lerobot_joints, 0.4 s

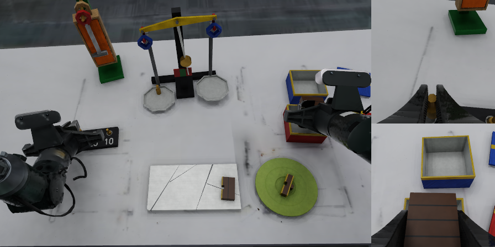R joints 17 85 -25 51 -17 -33, 332 -253 81, 72 -3 -70, -10 -99 -6, 46. L joints -14 105 -14 -21 -58 -5, 338 290 62, 86 12 -49, 15 -99 2, 8. Camera 17 -2 569, 52 5 -85, -2 -100 -7
{"right_j1.pos": 17.4, "right_j2.pos": 85.5, "right_j3.pos": -24.8, "right_j4.pos": 51.0, "right_j5.pos": -17.5, "right_j6.pos": -33.0, "right_grip.pos": 48, "left_j1.pos": -13.7, "left_j2.pos": 105.5, "left_j3.pos": -14.5, "left_j4.pos": -21.2, "left_j5.pos": -58.5, "left_j6.pos": -4.9, "left_grip.pos": 9}

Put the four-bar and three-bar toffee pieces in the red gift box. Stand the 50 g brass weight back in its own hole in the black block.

{"right_j1.pos": 17.3, "right_j2.pos": 85.4, "right_j3.pos": -24.7, "right_j4.pos": 50.7, "right_j5.pos": -17.7, "right_j6.pos": -32.7, "right_grip.pos": 36, "left_j1.pos": -13.7, "left_j2.pos": 105.5, "left_j3.pos": -14.3, "left_j4.pos": -21.6, "left_j5.pos": -58.9, "left_j6.pos": -5.0, "left_grip.pos": 0}
